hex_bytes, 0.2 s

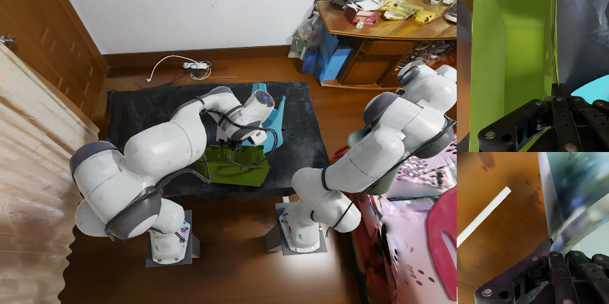R 726 933 593, -38 89 -25, -52 -43 -74, 5. L 9 866 481, -30 95 4, 7 -2 100, 2. Camera 1842, 0 89 46, 100 0 0

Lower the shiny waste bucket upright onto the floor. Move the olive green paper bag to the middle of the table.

8D485E9037A880579FFFF805804802800800800FFD
